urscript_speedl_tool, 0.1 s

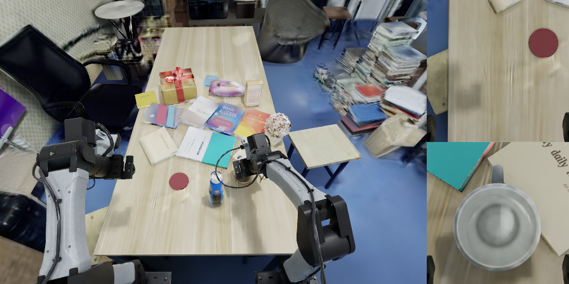R 130 748 475, -13 87 48, 97 0 26, 98. L -312 570 355, -1 90 43, 100 0 2, 98. Camera 877, -1 78 63, 100 2 0

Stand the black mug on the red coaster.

speedl(in_tool([0.000, -0.003, 0.067, 0.00, 0.00, 0.00]), a=5) # right
rq_move(0) # right
speedl(in_tool([0.000, 0.000, 0.000, 0.00, 0.00, 0.00]), a=5) # left
rq_move(0) # left
